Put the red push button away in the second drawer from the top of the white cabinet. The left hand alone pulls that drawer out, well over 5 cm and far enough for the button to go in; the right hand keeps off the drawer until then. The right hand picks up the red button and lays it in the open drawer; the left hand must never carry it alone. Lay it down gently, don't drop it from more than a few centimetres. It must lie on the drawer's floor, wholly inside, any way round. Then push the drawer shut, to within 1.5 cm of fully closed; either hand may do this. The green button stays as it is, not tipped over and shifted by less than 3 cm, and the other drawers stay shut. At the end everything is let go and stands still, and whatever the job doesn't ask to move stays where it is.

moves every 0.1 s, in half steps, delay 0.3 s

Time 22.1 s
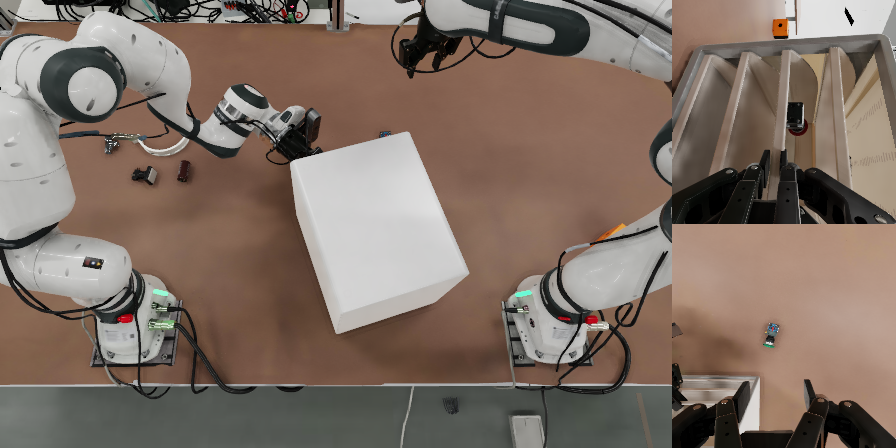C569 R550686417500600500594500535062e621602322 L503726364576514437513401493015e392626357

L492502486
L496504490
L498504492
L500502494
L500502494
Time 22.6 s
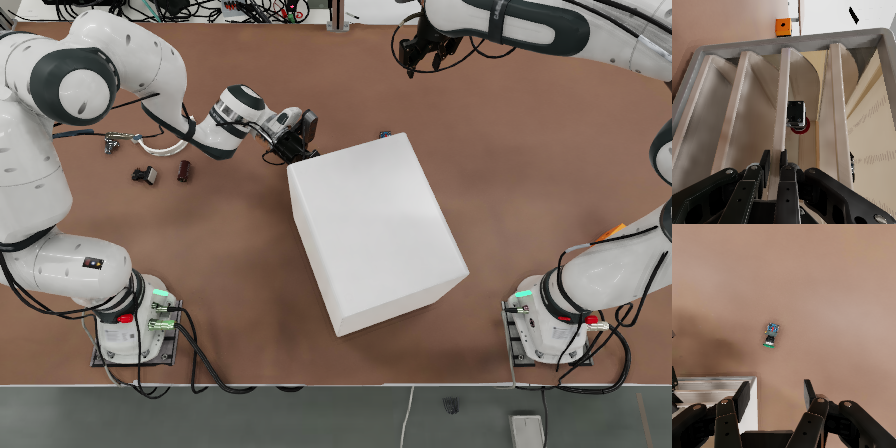C569 R550686417500600500594500535062e621602322 L502726362576518438514402489015e391622355

L500500494
L500500494
L500500494
L500500494
L502500494
L502500494
L502500494
L500500494500504498530
L500500494500504498530
L494500498500504498530
L488508514502502502518
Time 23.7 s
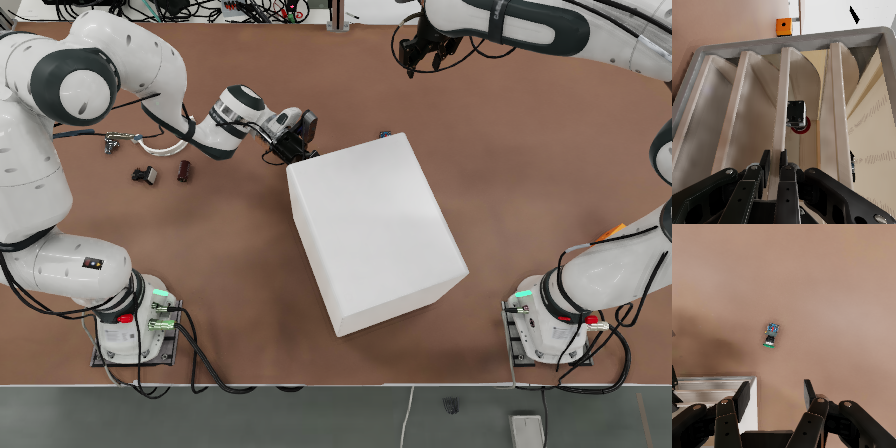C569 R550686417500600500594500535062e621602322 L501726362576518437514402489015e392622354

L466514542504498504505
L446514562504496506500
L426510582504496506500
L412506598504494506500
L416506598502494506500
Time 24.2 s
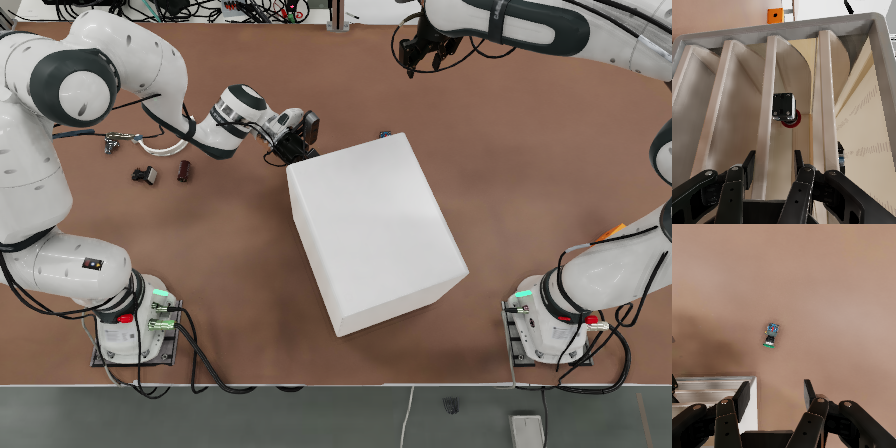C569 R550686417500600500594500535062e621602322 L501723359574514434511401491045e392622354

L426508592502494506500
L446516576502494506500
L462522560502494508500
L476526548502494508500
L482528540502494508500
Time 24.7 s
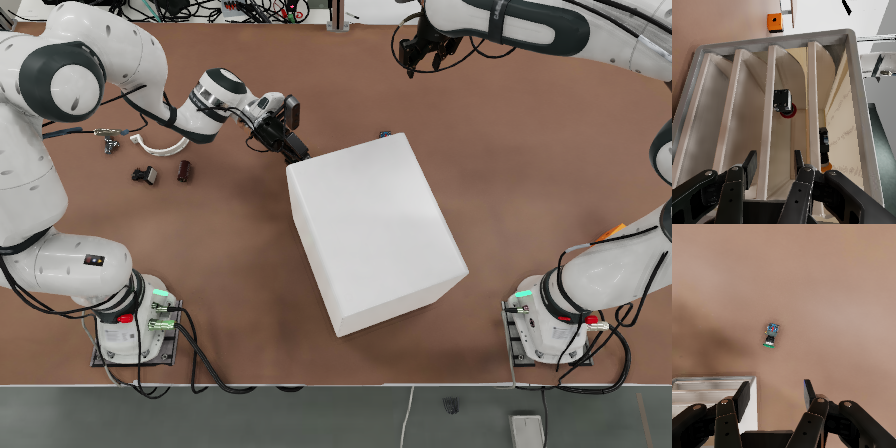C569 R550686417500600500594500535062e621602322 L489720369574514434510401490045e387620354

L484528538502496508500
L484528538502496508500
L484528538502494508500
L484528540502494508500
L488528536502494506500
L492524526
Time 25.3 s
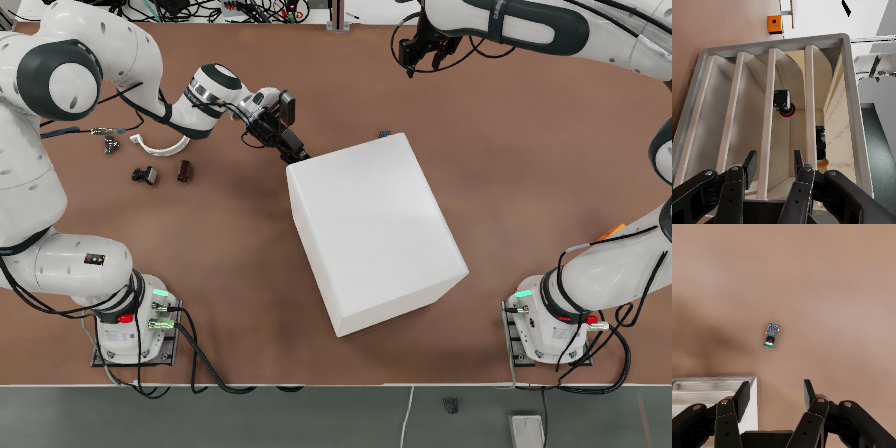C569 R549686417500600499594500535062e621602322 L486719371574514434510401490045e385620354

L500518516
L506514506
L508510500
L508506498
L506502498
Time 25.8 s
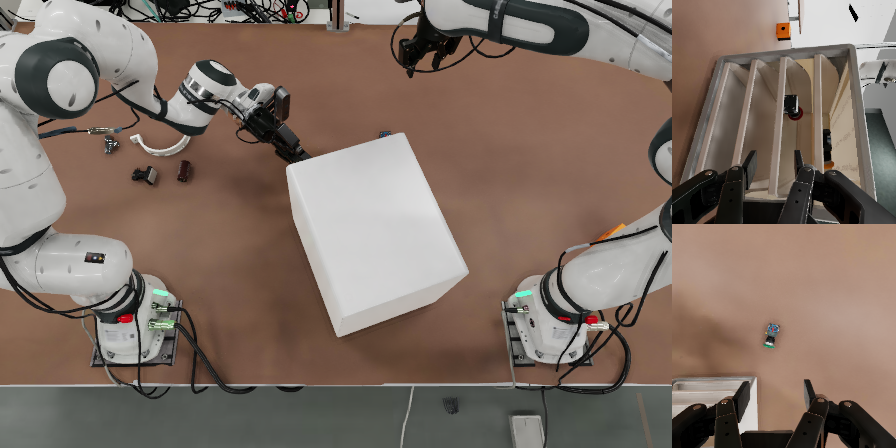C569 R549686417500600500594500535062e621602322 L484721376575518436514402489045e384621354

L506500498
L504498498
L502498498
hold
hold
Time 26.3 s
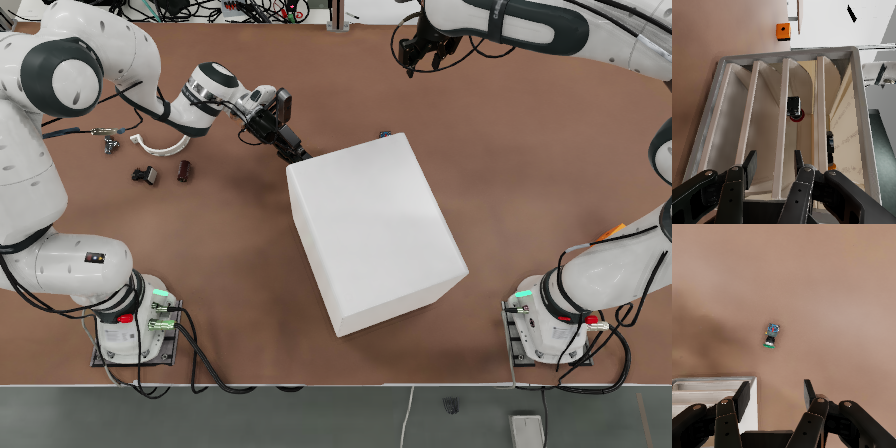C569 R549686417500600500594500535062e621602322 L485723376575517436513401490045e384622356

hold
hold
hold
hold
hold
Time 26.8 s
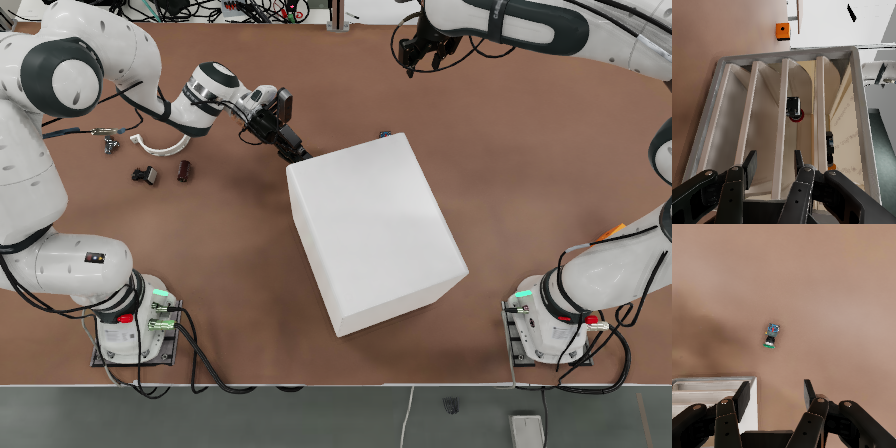C569 R549686417500600500594500535062e621602322 L485723376575517436513401490045e384622356

hold
hold
hold
hold
hold
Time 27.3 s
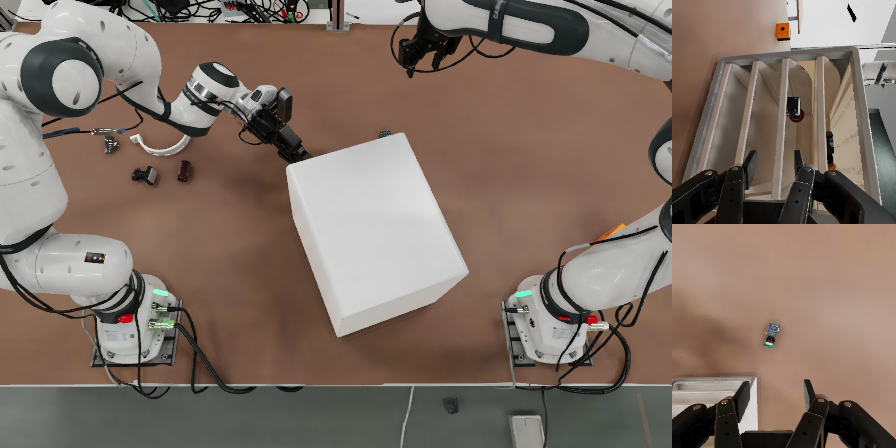C569 R549686417500600499594500535062e621602322 L485723376575517436513401490045e384622356

hold
hold
hold
hold
hold
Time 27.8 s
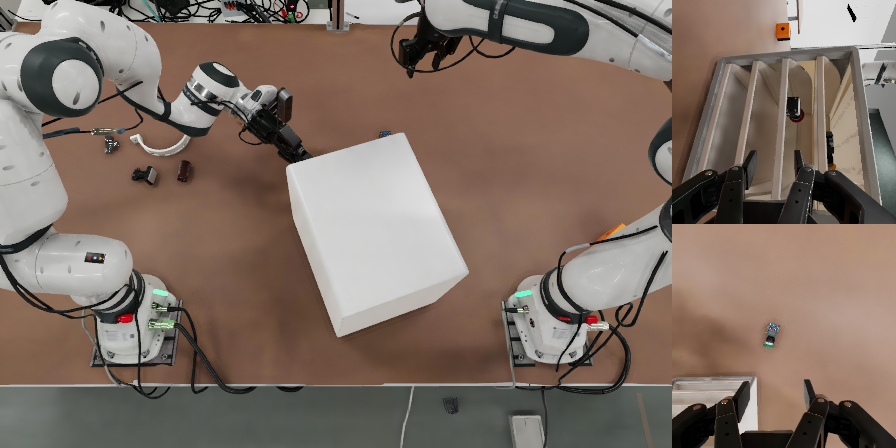C569 R549686417500600499594500535062e621602322 L485723376575517436513401490045e384622356

done
